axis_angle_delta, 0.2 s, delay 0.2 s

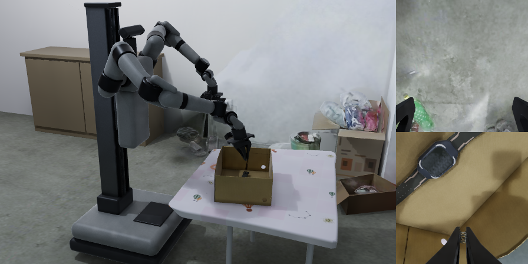R 558 -88 134, 29 -1 -96, 67 72 19, 6. L 247 410 172, 0 0 -100, -100 -2 0, 89. Camera 917 -1654 830, -32 88 -34, 94 34 0

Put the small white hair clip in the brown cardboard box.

right position: 1.6 0.3 -6.3; rotation: 1.00 0.04 0.05 0.5; gripper: 0.0
left position: 0.0 0.0 0.0; rotation: -0.71 0.39 0.58 0.1; gripper: 8.9
